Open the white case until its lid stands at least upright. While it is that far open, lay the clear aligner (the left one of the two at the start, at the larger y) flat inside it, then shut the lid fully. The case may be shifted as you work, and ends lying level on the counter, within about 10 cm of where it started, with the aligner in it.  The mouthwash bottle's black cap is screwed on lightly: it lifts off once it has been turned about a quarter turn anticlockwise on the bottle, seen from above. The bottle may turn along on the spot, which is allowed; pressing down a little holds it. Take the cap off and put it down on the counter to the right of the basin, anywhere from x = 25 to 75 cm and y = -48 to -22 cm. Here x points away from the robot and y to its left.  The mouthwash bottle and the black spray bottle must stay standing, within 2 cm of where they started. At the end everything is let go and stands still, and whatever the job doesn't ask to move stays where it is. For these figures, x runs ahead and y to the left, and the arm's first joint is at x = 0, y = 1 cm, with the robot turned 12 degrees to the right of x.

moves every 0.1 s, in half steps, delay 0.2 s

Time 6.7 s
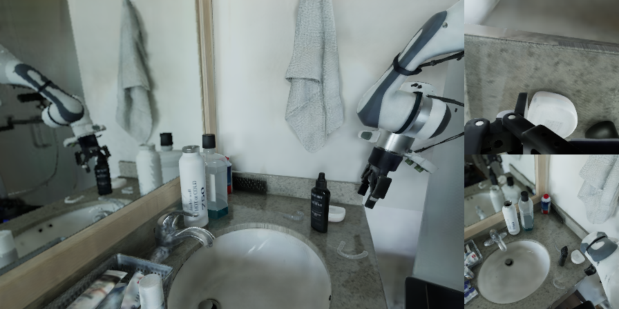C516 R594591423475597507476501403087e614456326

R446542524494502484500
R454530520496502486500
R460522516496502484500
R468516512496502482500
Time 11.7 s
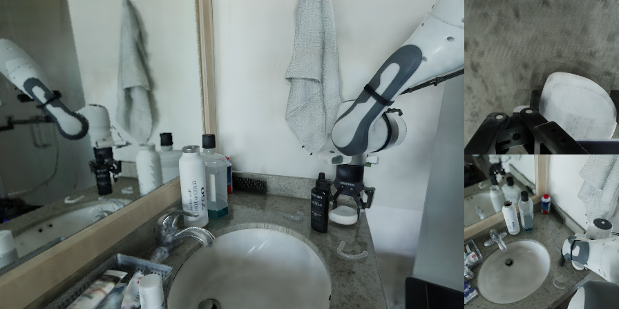C516 R586601426501600499581499442067e614461341

R514498488502438504490
R512498488502440504490
R512498488502440504490
R510498488502440504490
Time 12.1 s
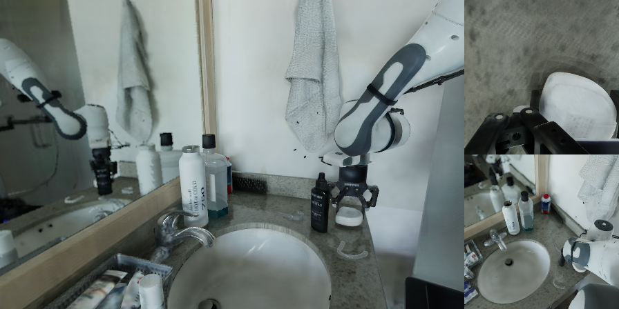C516 R588601425501600499595498469067e614460339

R508502490502456504490
R504504492504474504490
R502506494504486504490
R500506496504492504490
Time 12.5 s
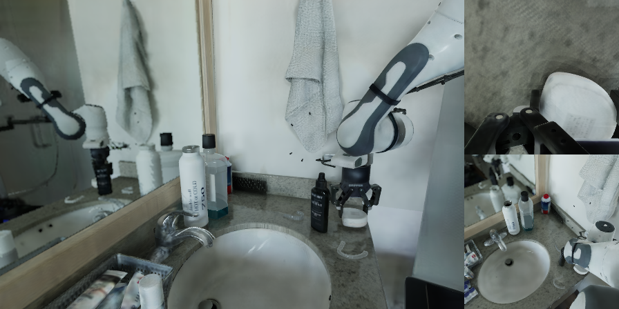C516 R590601423501600498600498490067e614460339

R500504498504494504490
R498502500504494504490
R498502500504494504490
R498502500504494504490
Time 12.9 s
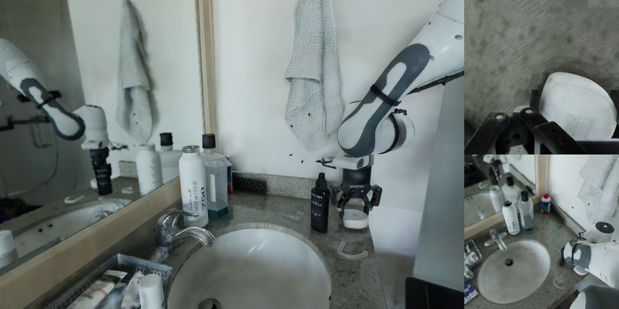C516 R590602423501600498600498492067e614460339

R500506500504494504490
R500508500504496504490
R500508500
R498504500
R498504500502498502521
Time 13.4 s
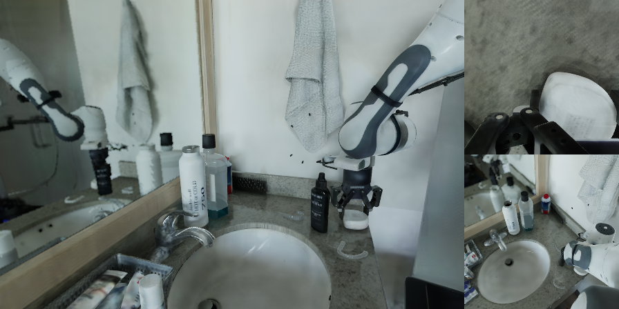C516 R590603423501600499600499494067e615460339

R498502500500498502521
R498502500500500502520
R498502500500500502512
hold
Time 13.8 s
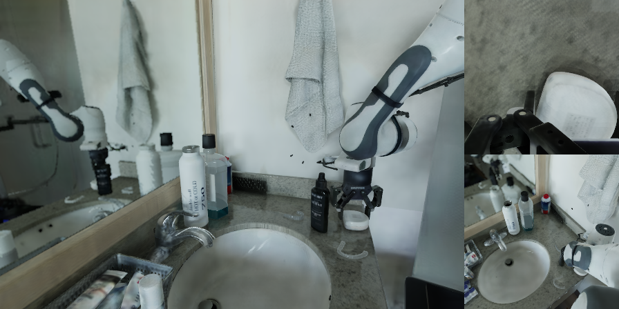C516 R590603423500600500600500494084e615460339

hold
hold
hold
hold
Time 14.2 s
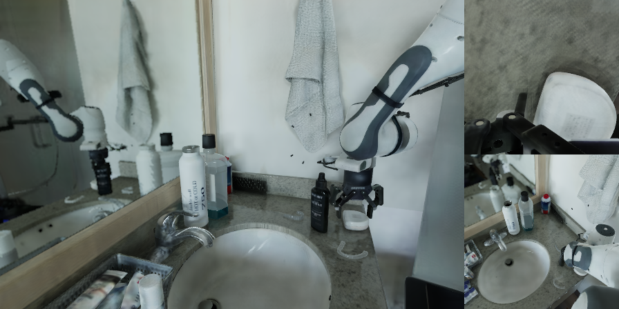C516 R590603423500600500600500495087e615460339

hold
hold
hold
R498478496500514500500
R498454492500526500500
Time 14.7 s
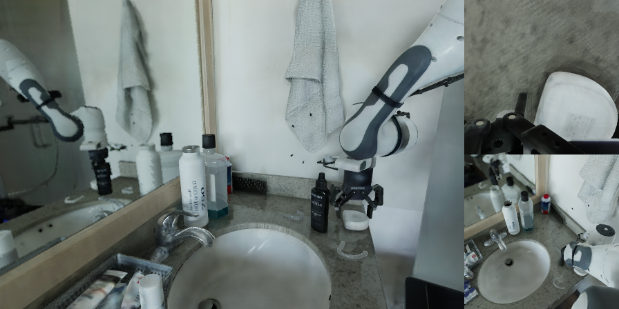C516 R590603423500600500600500494087e615460338

R500440490500540498500
R506432484500550496500
R510442480498556494500
R512456478498558494500
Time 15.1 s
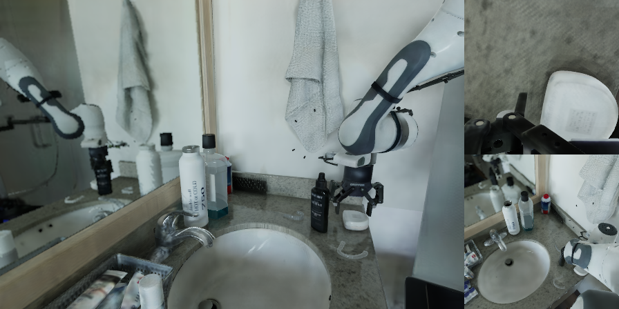C516 R589598423498600501598503480087e614459335

R514468476496558496500
R516476476496558496500
R516480478498556504500
R518482480500554512500
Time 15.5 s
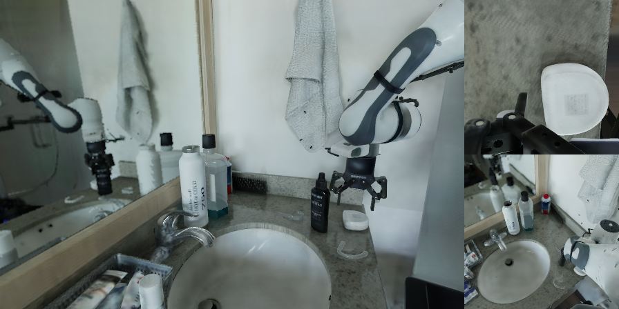C516 R590594422498600501589502454087e613457330

R520482482502554518500
R524482486504552522500
R524482488504550524500
R522482488502548526500
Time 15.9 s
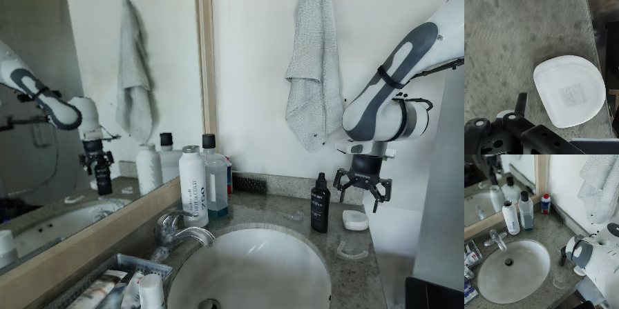C516 R591593420489599502573510433087e613456327

R520482490502544526500
R520482490500544528500
R518484490498542528500
R516484490498542530500
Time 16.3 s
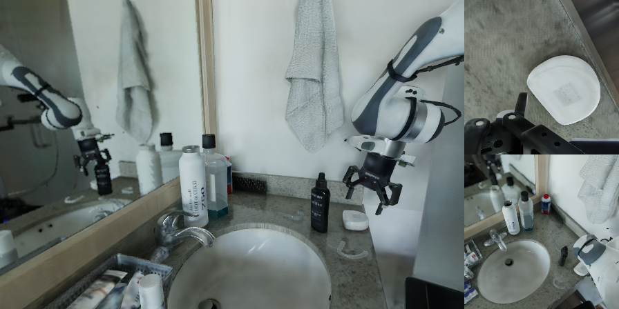C516 R593592419475597507552520417087e613456323

R514482490494540530500
R512482488492538532500
R508480488490538534500
R506478486490536536500
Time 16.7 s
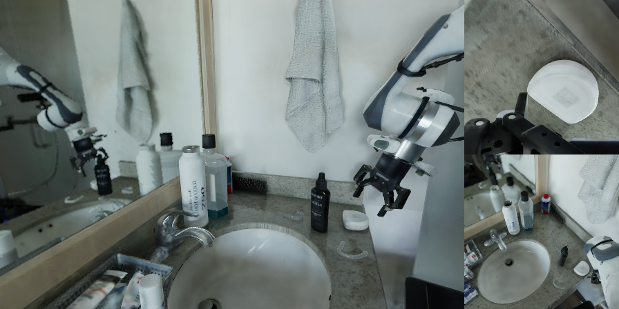C516 R596591419463592513529524407087e614455322

R506478486488536538500
R506476486486534538500
R506476488484534538500
R506476490484534540500
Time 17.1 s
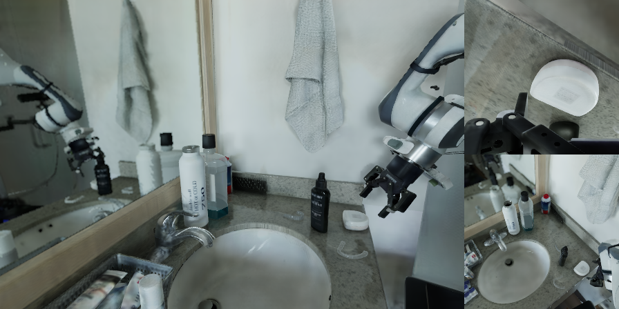C516 R598590418450585517505522403087e616455322

R506478490482534540500
R506480490480534542500
R506482490476532542500
R506484492474532542500
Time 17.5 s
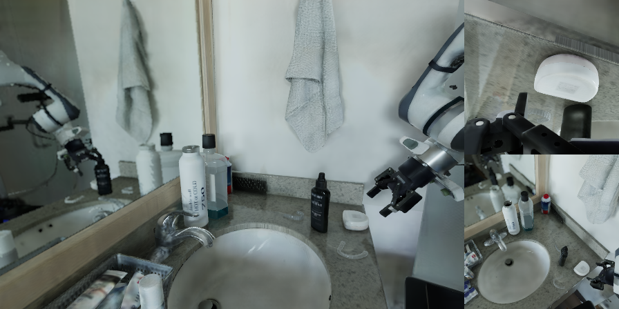C516 R600588416438576522484515402087e618455322

R504490496478522532500
R500494498484512520500
R496494500490506512500
R492492504492504508500
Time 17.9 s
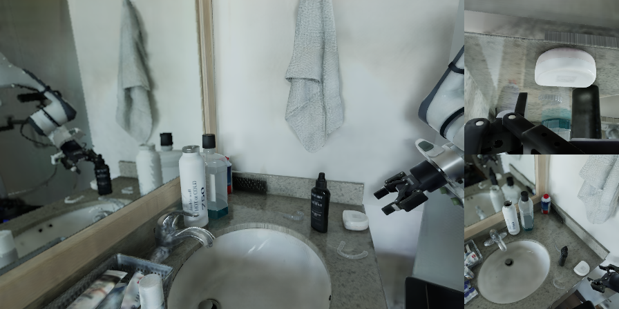C516 R601588415430567524471504404087e620456323

R492490504494502508500
R492490504494502506500
R496492504494500504500
R498494504
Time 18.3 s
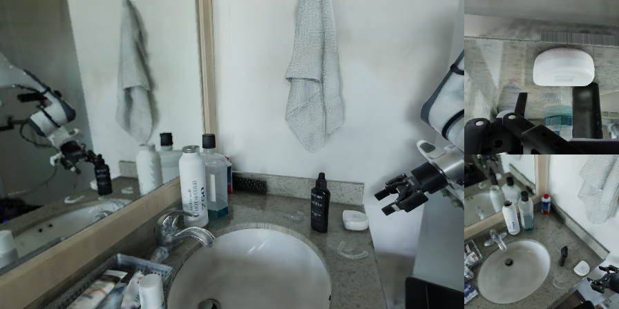C516 R600587415429566524469502405087e620456324

hold
hold
R500506496
R502504496
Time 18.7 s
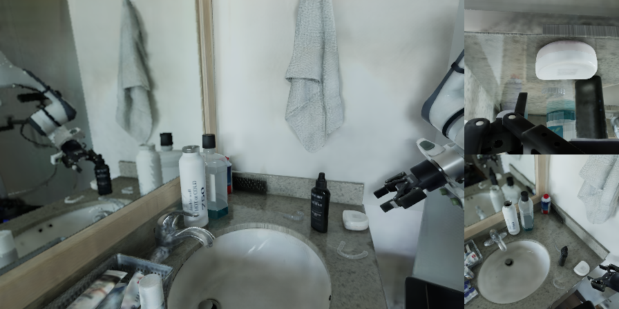C516 R600586416428565524468500405087e621456324

R502504498
hold
hold
hold
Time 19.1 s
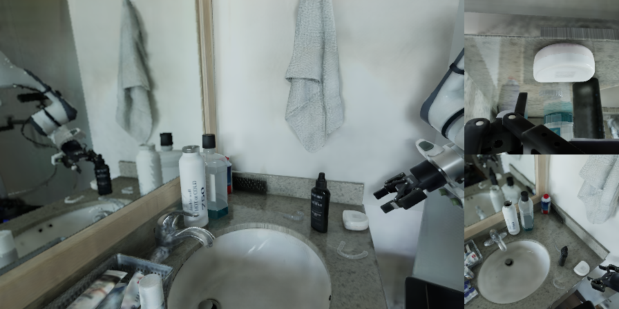C516 R600587415428566522470500405087e621456325

hold
R482520506502500506500
R468538510504498510500
R458548514506498514500
R460550518508498514500
R464544520506500510500
R468534522506500506500
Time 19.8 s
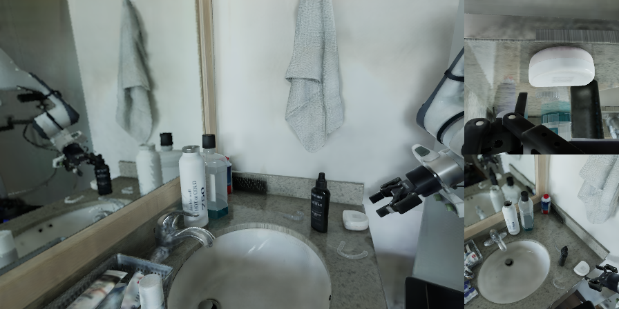C516 R596591415425563521471498404087e622457330

R468524522506500504500
R472518520508500502500
R476514516508502500500
R480514514508502498500
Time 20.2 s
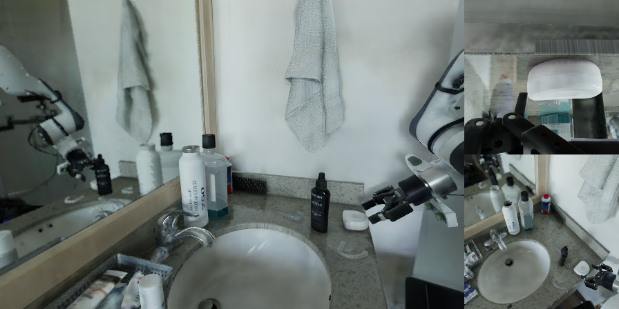C516 R592596417423561520472496404087e623459337

R482516512508504498500
R484518514506504496500
R486518512506504496500
R492516512506502496500
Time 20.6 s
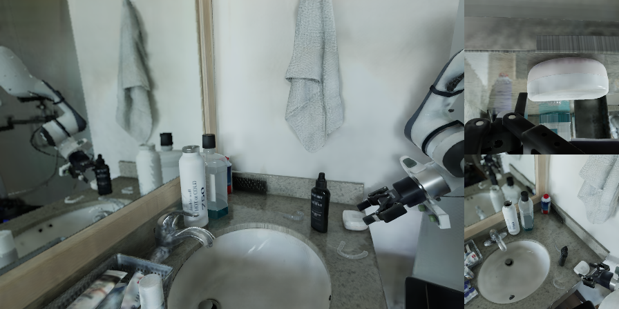C516 R589597418422560521472497404087e623460339

R496512510506502496500
R498510510506502496500
R500508508508504496500
R498508506508504496500
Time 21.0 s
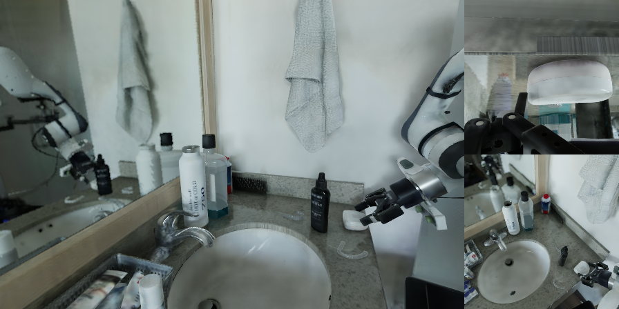C516 R588598418422560520472496404087e623461340

R498508504506502498500
R500506498
R502504496
R504500496
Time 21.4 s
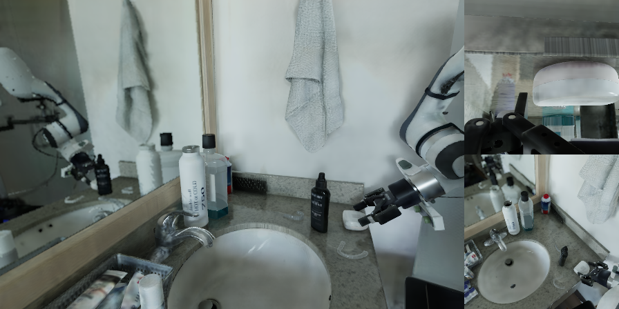C516 R588599420423560523472500404087e623461341

R504498496
R502498498
R502496498
R500496498
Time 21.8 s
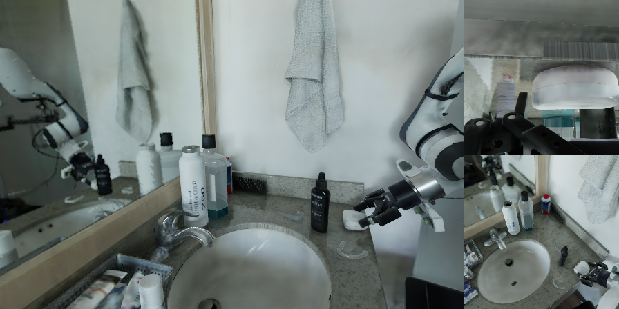C516 R588599419423560523471500404087e623461341

R500496498
R500496500
R500496500
R498496500
R498496500
R498496500
R500496500
R500496500
R500496500
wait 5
R500498498
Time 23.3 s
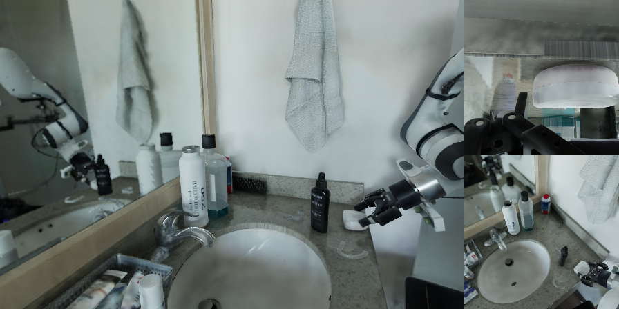C516 R588599419424560523471500404087e623461340

hold
R500496498498500500476
R500496498498500500476
R500498498498500500479
R500498498498500500487
R500500498498500500487
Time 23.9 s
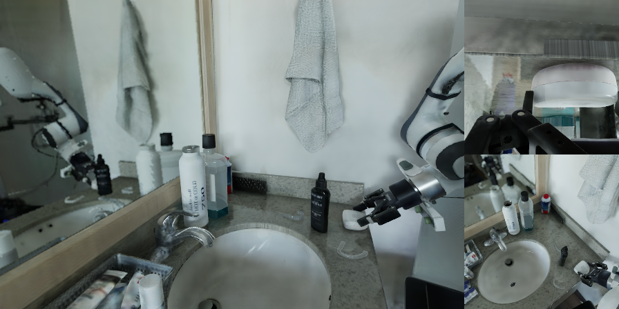C516 R588598419424560523471501404077e623461340

R500500500498500500487
hold
hold
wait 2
R504488498496500488490
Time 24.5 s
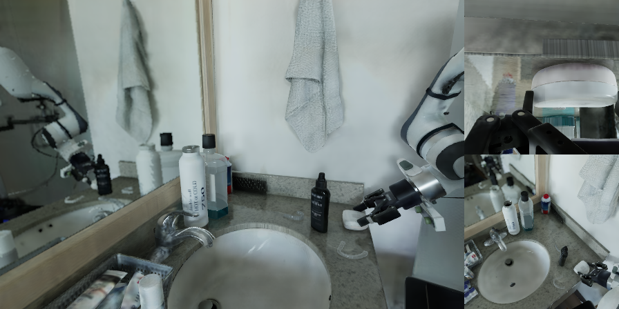C516 R588598419424560523471500404077e622461340

R510478496492500476490
R508472498490500464490
R502466498490500458490
R494472498492500456490
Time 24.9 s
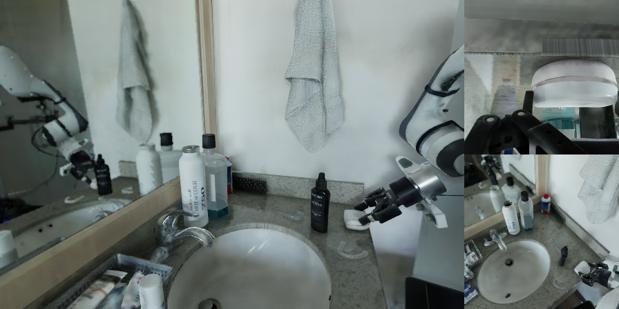C516 R590597419428566521471498404077e621459336

R494480496492500456490
R496488496490500456490
R498494496490500458490
R496496500490502458490
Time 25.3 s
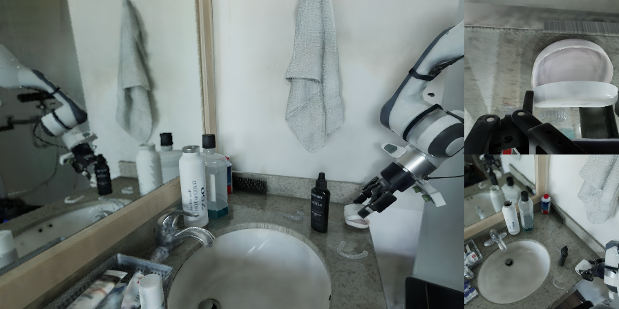C516 R589593419443581515472498404076e617457328

R494496502492502458490
R492496504492502458490
R490496504492500460490
R488496506492500460490
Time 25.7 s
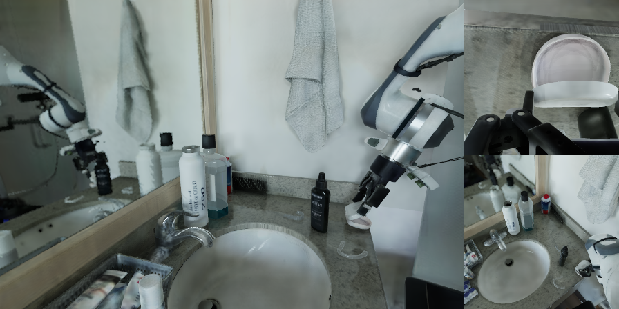C516 R589592419462592509471498404076e614456324

R486494510494500462490
R482492516494500464490
R482492518492500464490
R478496516492500470490
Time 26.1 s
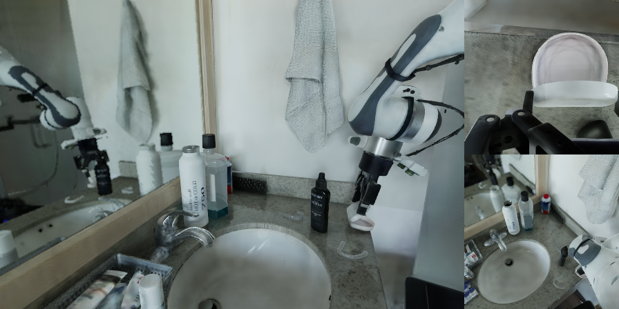C516 R589591418484599504471499404076e612456323

R474502518490500474490
R476506518492500486490
R476514518494500494490
R476520518
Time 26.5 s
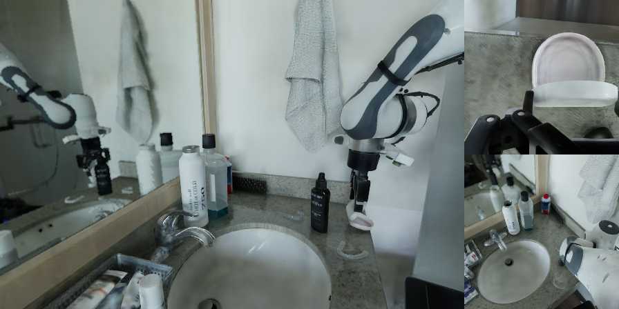C516 R587589418500600502470502405076e612456323

R474524516494498502490
R474520516494496502490
R476516516496496502490
R478512516
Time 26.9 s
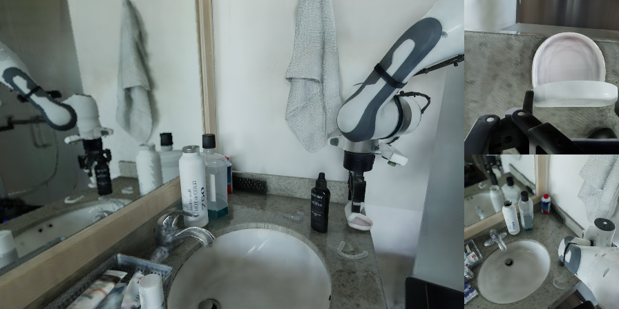C516 R586591419501600501470501405076e612456325

R480510514
R480510514
R480510512
R484510512
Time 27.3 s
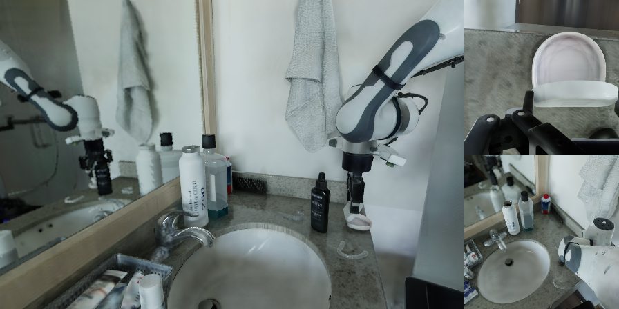C516 R586591419501600501470501405076e612457327

R490508508
R496504504
hold
hold
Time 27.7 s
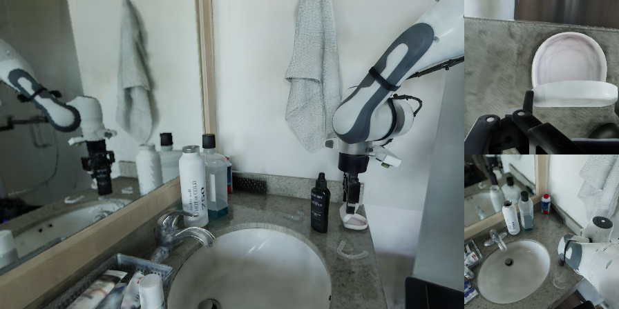C516 R584593421500600500471500404076e612457329

R502496498
R502496496
R502496498
R502496498
R502496498
R502496498
R502496498
R502496498
R502496498
R502498498
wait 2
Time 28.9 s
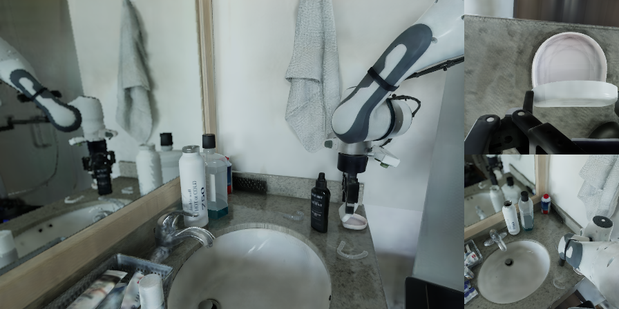C516 R584592421500600499471499404076e612457330

hold
R502502496
R502502496500500500514
R502502496500500500511
R502500498500500500511
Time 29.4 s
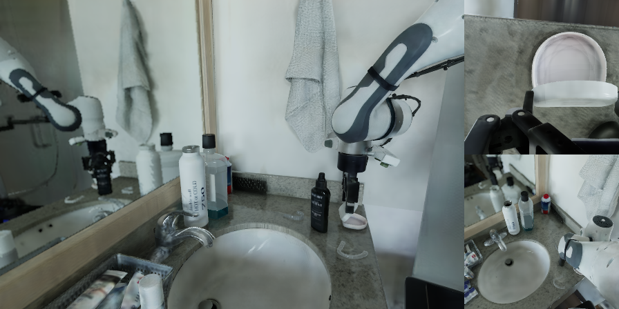C516 R584592421500600499471500404076e612457330

hold
hold
hold
hold
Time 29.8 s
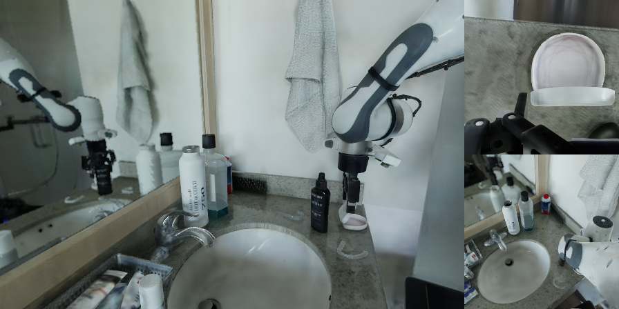C516 R584592421500600500471500404087e612457329

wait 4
R510492498
R520482494
R520480494504500516500
R514482494508500532500
R510484494514500544500
R512488500518500548500
R512490502520500550500
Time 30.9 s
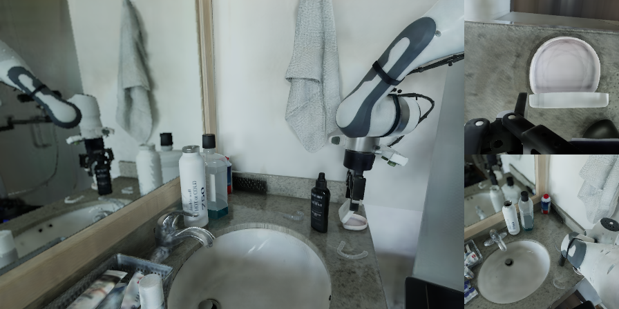C516 R585590419488599501470497405087e612456325

R510490502522500550500
R506492504522500550500
R502494506522500548500
R496498504520500548500
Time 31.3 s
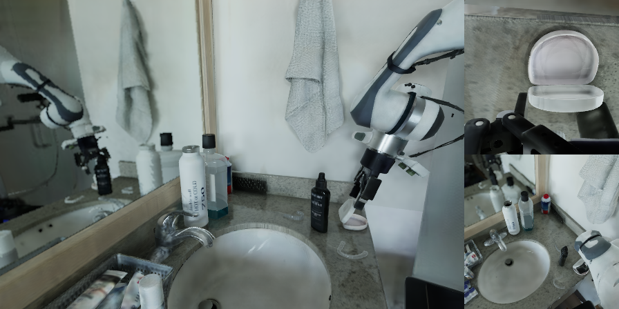C516 R587588419462592510470498405087e613455322

R490500506518500550500
R490504508518500552500
R490510510518502552500
R496518514516502552500
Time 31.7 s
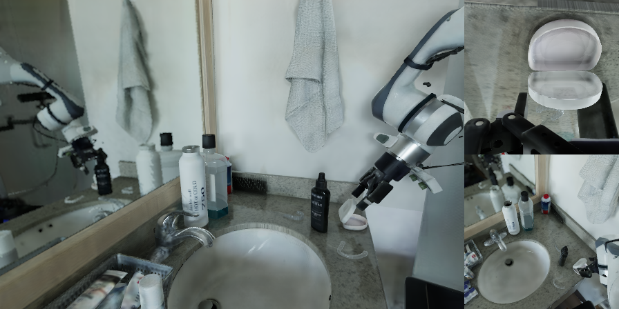C516 R586587419440578518471499404087e616456323

R500522516516502550500
R506522518512502534500
R508522520508504520500
R506516522504504510500
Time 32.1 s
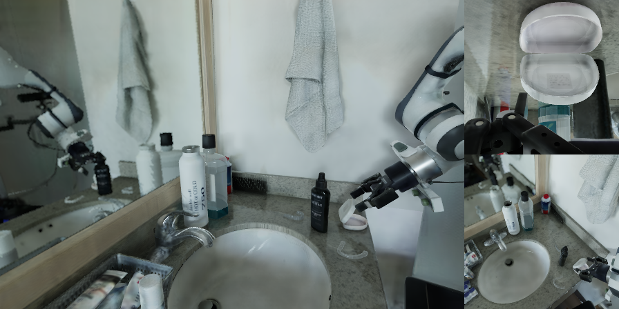C516 R584587417423560522472499404087e619457328

R504510522502504504500
R506508522
R506510520
R506512516
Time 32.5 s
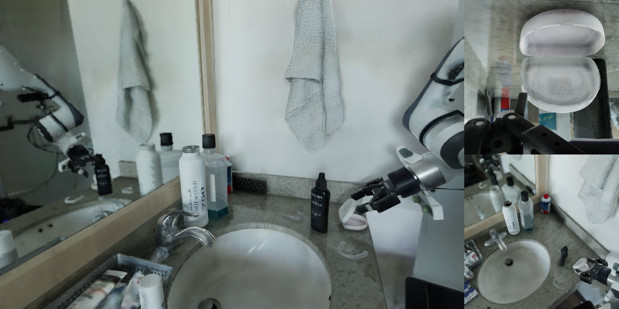C516 R584588418421557523471499404087e620458331

R504512510
R502510504
R498506502
hold
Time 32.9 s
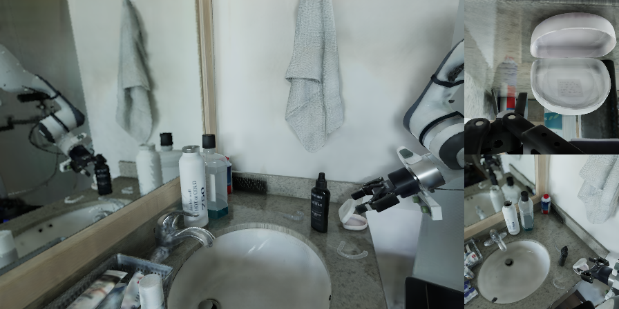C516 R585589420421556525470500405087e621458333

hold
R500496498
R502496498
R502496498
